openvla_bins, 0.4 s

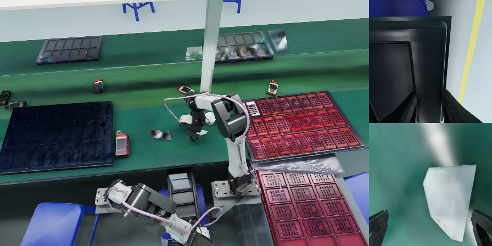R 59 52 1039, -4 64 77, 31 -72 62, 90. L 10 517 888, 2 54 84, 12 84 -54, 26. Camera 938, -1 -53 -85

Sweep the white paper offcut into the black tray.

128 129 128 128 128 128 255 128 128 128 128 128 128 0
